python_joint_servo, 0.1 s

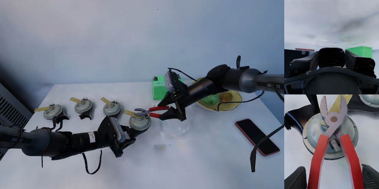R joints 14 103 -66 60 58 -108, 317 -42 141, -2 74 -67, 100 -1 -4, 49. L joints -12 97 -22 63 -50 -23, 259 86 74, 37 -77 -52, 89 46 -5, 53. Camera 12 24 548, 70 1 -72, -2 -100 -4
right.servo_j([0.238, 1.804, -1.150, 1.047, 1.013, -1.890])
right.gripper.move(0.049)
left.servo_j([-0.204, 1.691, -0.379, 1.091, -0.864, -0.393])
left.gripper.move(0.053)

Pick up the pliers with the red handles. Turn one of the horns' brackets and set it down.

right.servo_j([0.326, 1.724, -1.196, 0.871, 0.897, -1.477])
right.gripper.move(0.048)
left.servo_j([-0.200, 1.689, -0.373, 1.084, -0.842, -0.392])
left.gripper.move(0.012)
